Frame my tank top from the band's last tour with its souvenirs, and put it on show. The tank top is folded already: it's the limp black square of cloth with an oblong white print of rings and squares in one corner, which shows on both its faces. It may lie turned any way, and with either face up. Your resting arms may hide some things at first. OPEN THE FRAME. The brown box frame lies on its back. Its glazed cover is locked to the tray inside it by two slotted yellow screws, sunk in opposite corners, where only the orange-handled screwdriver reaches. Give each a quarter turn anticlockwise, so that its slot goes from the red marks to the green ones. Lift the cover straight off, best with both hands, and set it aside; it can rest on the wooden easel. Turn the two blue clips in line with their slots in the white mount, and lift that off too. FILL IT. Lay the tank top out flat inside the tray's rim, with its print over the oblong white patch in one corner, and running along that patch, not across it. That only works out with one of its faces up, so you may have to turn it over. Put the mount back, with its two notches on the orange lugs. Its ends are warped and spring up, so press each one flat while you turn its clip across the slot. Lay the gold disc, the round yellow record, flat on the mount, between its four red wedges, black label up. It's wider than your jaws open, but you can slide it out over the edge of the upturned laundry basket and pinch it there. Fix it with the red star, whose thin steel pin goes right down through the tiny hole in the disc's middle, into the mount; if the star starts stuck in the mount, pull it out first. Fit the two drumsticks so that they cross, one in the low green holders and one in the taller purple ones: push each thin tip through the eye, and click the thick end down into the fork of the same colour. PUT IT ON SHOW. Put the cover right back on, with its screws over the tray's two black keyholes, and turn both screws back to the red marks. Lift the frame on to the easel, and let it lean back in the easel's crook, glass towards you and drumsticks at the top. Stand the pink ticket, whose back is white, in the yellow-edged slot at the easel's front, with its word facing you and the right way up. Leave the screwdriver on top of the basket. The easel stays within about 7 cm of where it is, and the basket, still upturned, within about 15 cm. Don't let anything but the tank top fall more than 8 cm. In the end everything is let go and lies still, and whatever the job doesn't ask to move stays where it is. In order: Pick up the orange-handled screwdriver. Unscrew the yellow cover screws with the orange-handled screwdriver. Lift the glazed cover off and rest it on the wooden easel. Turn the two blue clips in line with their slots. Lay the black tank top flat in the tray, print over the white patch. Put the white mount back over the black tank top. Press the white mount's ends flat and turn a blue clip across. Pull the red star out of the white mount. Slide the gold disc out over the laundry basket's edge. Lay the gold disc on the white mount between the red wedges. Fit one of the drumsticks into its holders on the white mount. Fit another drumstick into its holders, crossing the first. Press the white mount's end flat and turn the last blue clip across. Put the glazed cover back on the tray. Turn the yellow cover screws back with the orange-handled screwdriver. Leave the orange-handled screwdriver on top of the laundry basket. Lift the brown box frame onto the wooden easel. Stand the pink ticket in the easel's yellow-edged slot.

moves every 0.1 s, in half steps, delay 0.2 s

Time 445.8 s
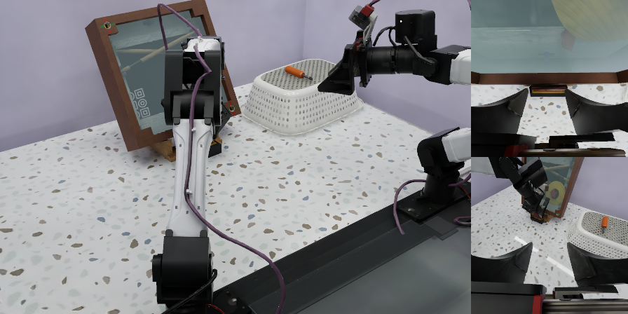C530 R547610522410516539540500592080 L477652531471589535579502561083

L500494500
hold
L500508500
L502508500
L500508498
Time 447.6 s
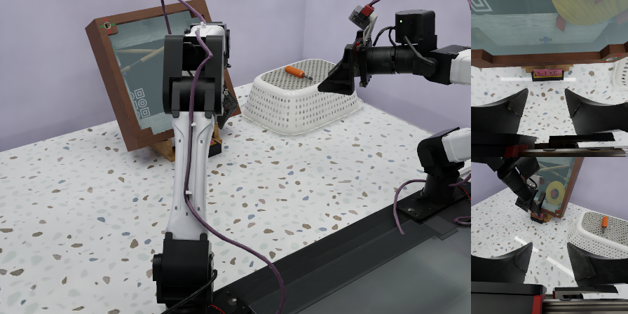C530 R547610522410516539540500592080 L482640523476588541581494558083

L470454470544514484500
L468448470550516486500
L470440468554520490500
L472436466558524494500
L480446484548520496500
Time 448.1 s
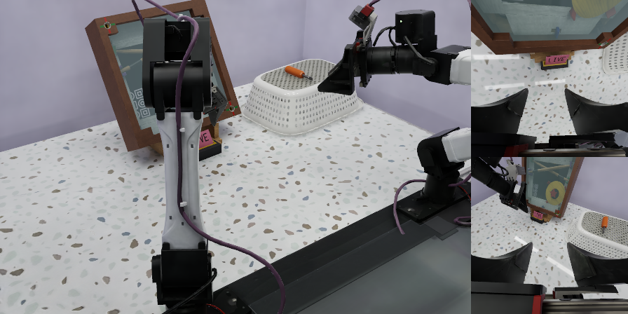C530 R547610522410516539540500592080 L476634509487581558582475552083

L480450480546522502500
L480454476548522506500
L482472470538520506500
L478462460542520510500
L474448464548522514500
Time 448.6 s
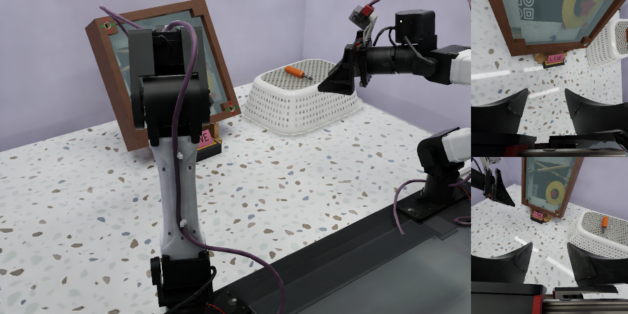C530 R547610522410516539540500592080 L471628498494566575585464538083

L482464470540520514500
L480462462542522518500
L480458462544524524500
L478462446546526528500
L476456440548526534500
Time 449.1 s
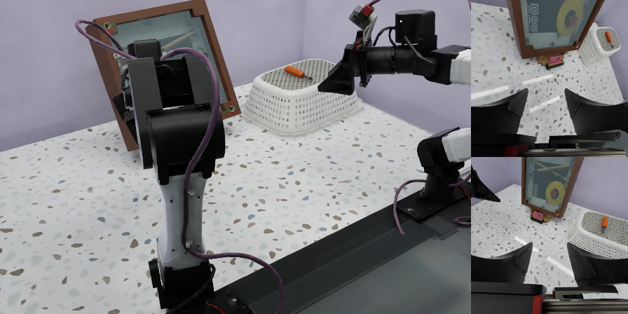C530 R547610522410516539540500592080 L466622490496549587589463525083

L480448444550528540500
L484452446548528542500
L488456450542528544500
L492462456538526542500
L498468466530526538500
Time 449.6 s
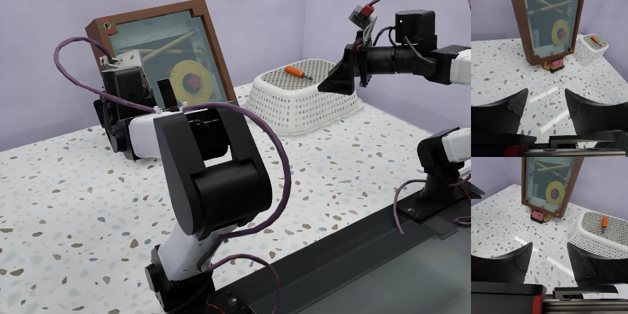C530 R547610522410516539540500592080 L458614475497523597597477509083

L498482474522520530500
L496492480516514524500
L494502484510508518500
L494506486508506514500
L492506488506504512500
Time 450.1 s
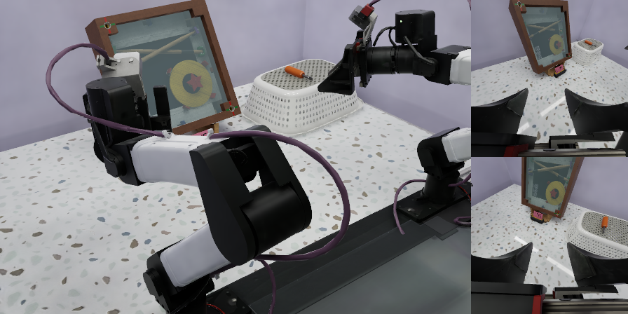C530 R547610522410516539540500592080 L455609469500509600600493500083

L492508488506504510500
L492510488506502510500
L492510488506502510500
L494510492504504508500
L496510496502504506500
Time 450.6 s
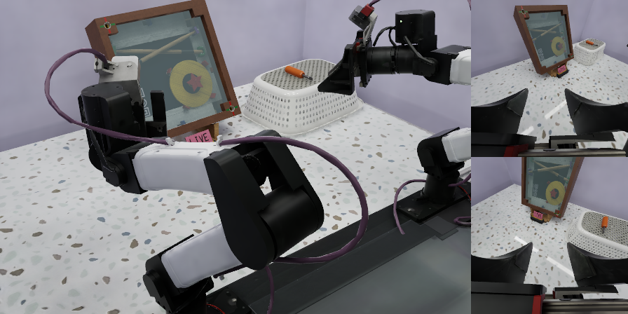C530 R547610522410516539540500592080 L453609466499506600600498501083

L500512500
L502514502
L500514502
L500514502
L500512502
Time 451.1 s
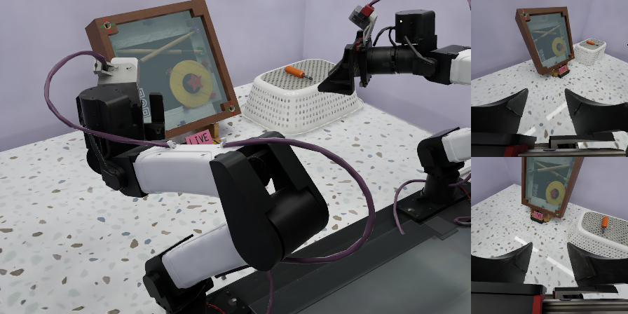C530 R547610522410516539540500592080 L453608465499504600600499501083

L500506502
L498504502
L498504500
L498504500
hold
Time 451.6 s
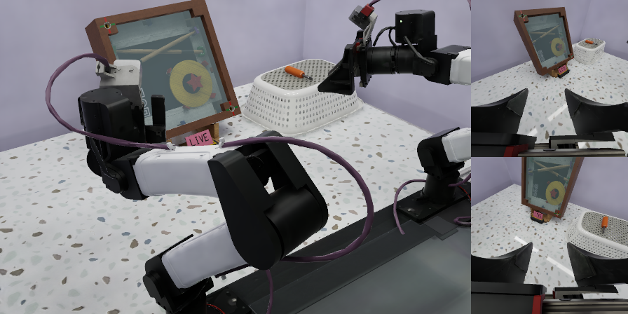C530 R547610522410516539540500592080 L453609465501503600600501499083

hold
hold
R478508518498506498460 L492512520496490494460
R454514536494512498460 L484522538492480488460
R432520552492518496460 L476530554488472484460
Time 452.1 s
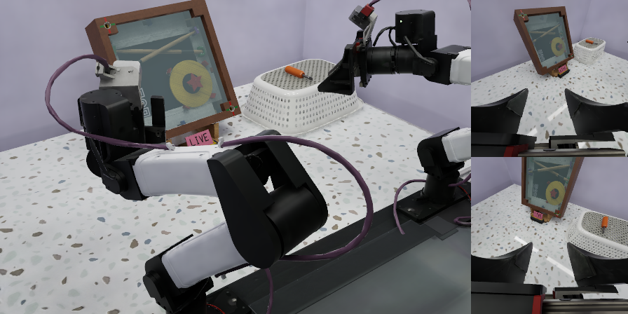C530 R547610522410516540540500592074 L453609465501504600600501499078

R424524554492518496460 L480536564482468482460
R426510554496518498463 L480528570482466482460
R426488552500516502482 L484516572482468486477
R420476552504514504500 L486508576484468490500
R416480550502514502500 L486512576480468492500
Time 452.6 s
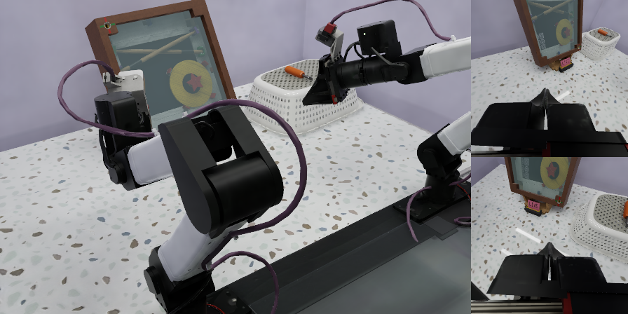C530 R535626528416535541546506589000 L454623477493522597599490510000

R416494546500512498500 L492522578478470492500
R438486536502510502500 L488510556484476494500
R436488536502510500500 L488510554484476496500
R432492538502510498500 L492510558482476500500
R414500542502510496500 L500516576478478502500
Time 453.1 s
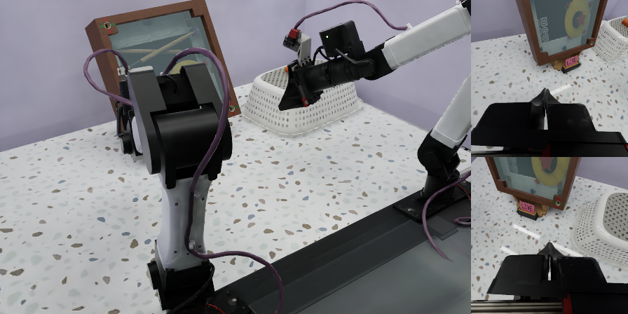C530 R524632533421543543550506586000 L455630489485536592597489521000

R432498532502508498500 L502512558482482500500
R434498530502508498500 L502510558484484502500
R428490532504506500500 L502504562488486504500
R410492538504506498500 L512504584488488506500
R424500528 L514502572490490506500
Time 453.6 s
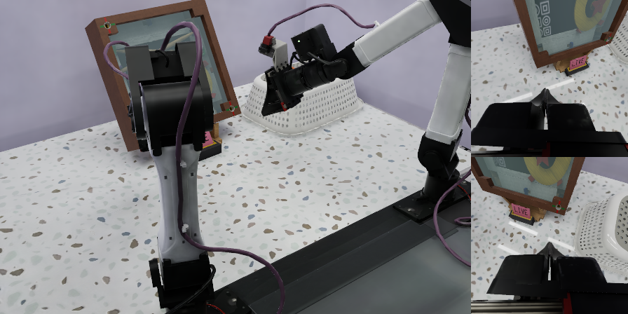C530 R514637539426550545554503584000 L457636500478548585596494528000

R432510530502504496500 L502506566492490506500
R436510532 L490506562496490504500
R434506536 L484504564498490504500
R444510536502502500500 L482506554498492502500
R456508532 L480502540500492502500
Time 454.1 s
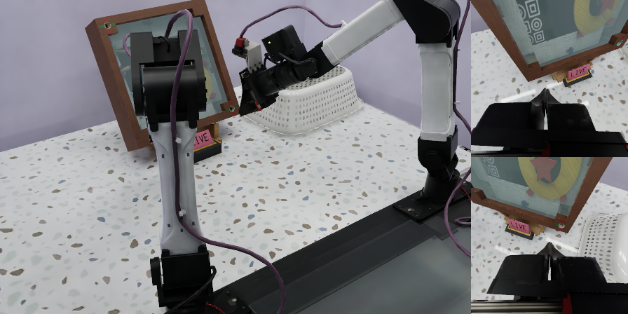C530 R499641546429552546555501583000 L458642514474554580595499531000

R464500530 L478496534502494502500
R474494524502502504500 L480488526504494502500
R476488524 L480484526504494502500
R474484524504502506500 L480482526506494502500
R476482522504502506500 L484478526506496502500
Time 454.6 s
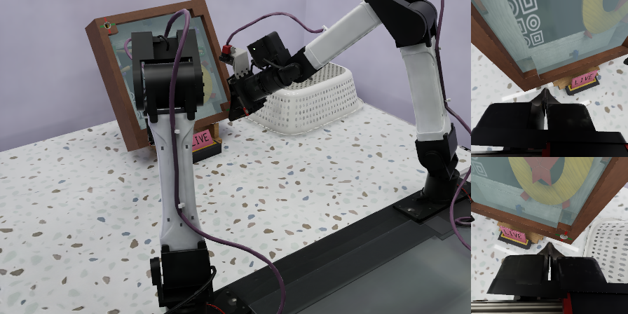C530 R495646549430555546555501583000 L456646518474556578595500532000

R480488522 L484482524506496502500
R480490524 L484482526506496502500
R480486524504500506500 L486478526508498502500
R480486526504500506500 L486478530508498502500
R480486528504500506500 L484478530508498502500
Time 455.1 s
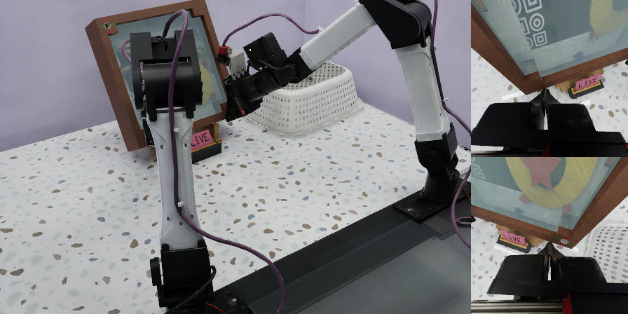C530 R493648550430555546555501583000 L454648520473557578594500533000

R478484526504500506500 L484476530508498504500
R480482522504500506500 L486474528510498504500
R484482518504500506500 L488470524510498504500
R484482518504500506500 L488468524510498504500
R484482518504500506500 L488468524510498502500
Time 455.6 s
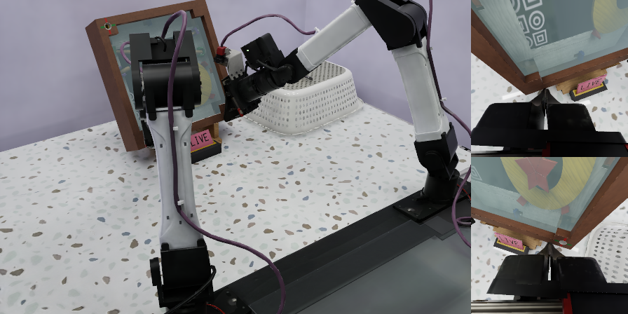C530 R492648552430555546556501583000 L454649521473558577595501533000

R484482518504500506500 L488468524510498502500
R486482516504500506500 L490470522510498502500
R490486512504500506500 L494474518508498502500
R492488508 L496478512508498502500
R494488508 L496488506
R494488506 L498496502
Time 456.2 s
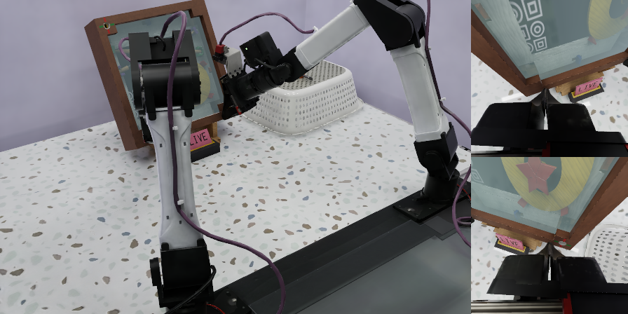C530 R491647553430554547556501583000 L453646524473555579594500533000

R494488506
R494490504
R494490504
R494492504
R496494502 L500504496
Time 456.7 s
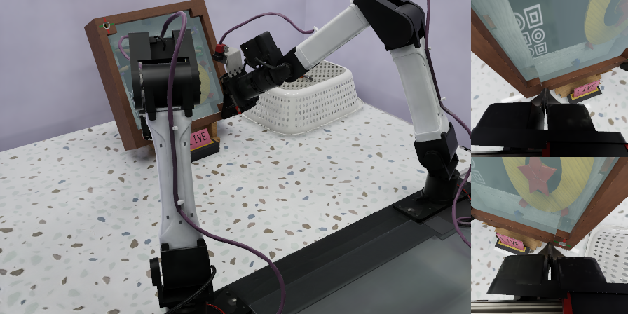C530 R491647554429553546556501583000 L452645524472553580594500533000

R498496502 L502504494
L502506494
L502506494
L502506494
R516488482 L516496474
R532478464500502498500 L528486456494498500500
R542462446500500500500 L544468444498502498500
R550448430500496502500 L560442448506510494500
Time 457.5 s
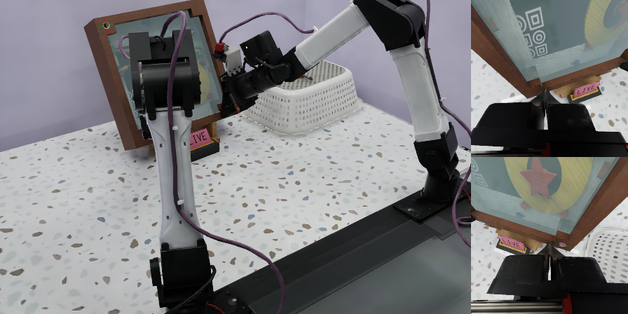C530 R490646554429552547555501583000 L452645524471553580594500534000

R562442424498494506540 L556428442516516490540
R572452420498490508540 L542434432518518488540
R576474424494490506540 L532452430516518486540
R582486428494488504540 L524458430520522486540
R584488434494488506538 L514458428522522488538
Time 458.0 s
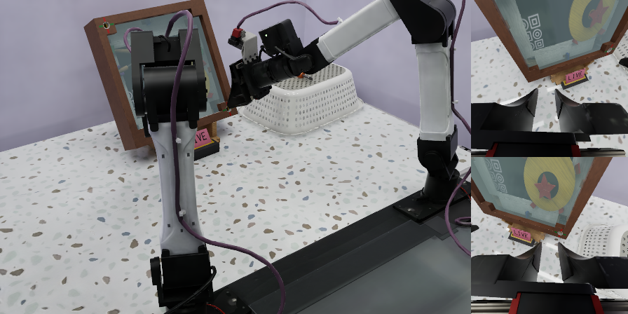C530 R500633546424544548554501584042 L459635511475548584595497530042

R590490434494488506523 L510458420524524488524
R596488438494488506500 L512452420526526492500
R594486440496486506500 L518448424528530496500
R592494436496484504500 L522452424528532500500
R590502434496484502500 L522458422526534504500
